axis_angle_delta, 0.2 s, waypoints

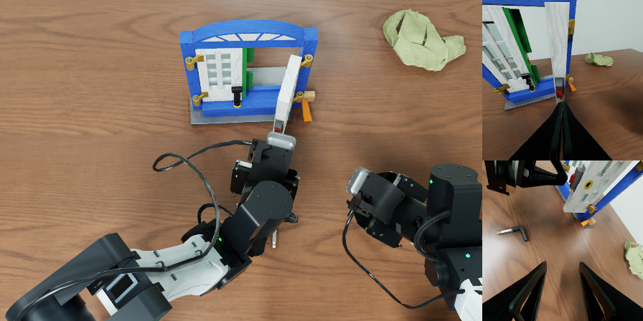R 266 -160 120, 59 47 -66, 79 -50 35, 45. L 339 -19 133, 91 -27 -32, -28 -96 0, 0. Camera 34 36 901, 34 0 -94, 0 -100 0

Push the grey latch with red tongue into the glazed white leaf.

right position: 0.0 0.0 0.0; rotation: -0.64 0.22 -0.74 0.1; gripper: 4.6
left position: 0.2 -0.1 0.0; rotation: -0.35 0.04 0.93 0.1
